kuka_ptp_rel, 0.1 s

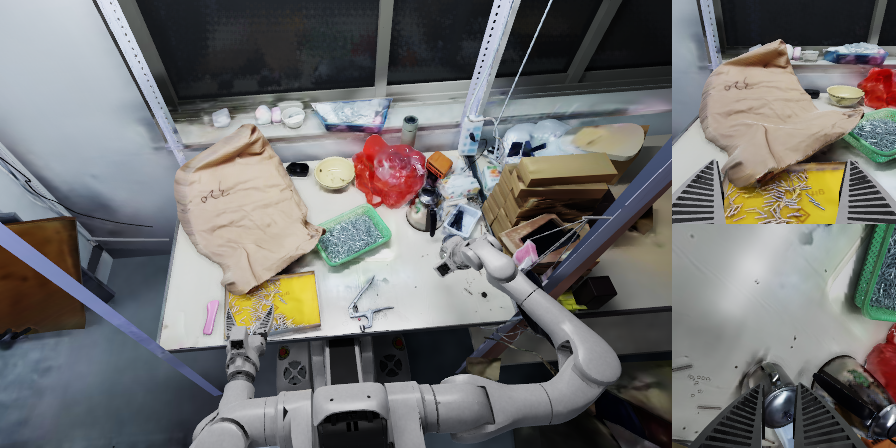R joints -87 -87 -1 -122 -21 -4 65, 528 -370 166, 48 -2 -88, 74 54 39, 30. L joints 168 44 -22 -162 -40 7 36, 361 269 221, 93 2 -37, 2 -100 -1, 119. Camera -136 13 1378, 56 -1 -83, -7 -100 -3

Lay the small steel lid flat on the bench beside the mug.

R: PTP_REL {A1 6.81, A2 3.92, A3 -4.59, A4 4.91, A5 -1.77, A6 6.93, A7 3.76}
R: GRIP(31.4)
